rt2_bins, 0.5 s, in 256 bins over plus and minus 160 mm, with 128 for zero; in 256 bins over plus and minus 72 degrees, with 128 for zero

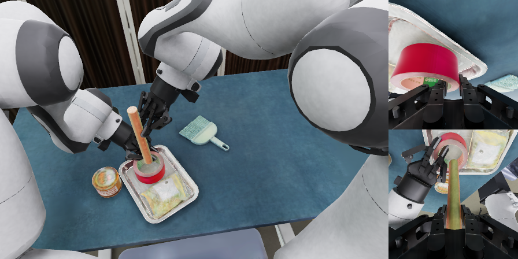R 395 107 234, -33 57 -75, -87 -50 0, 24. L 437 111 48, -21 -68 -71, 96 -29 0, 19. Camera -97 -7 790, 65 -4 -76, -9 -100 -3

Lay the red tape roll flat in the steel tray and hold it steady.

0 128 128 128 128 128 128 255 129 129 127 128 128 128 255
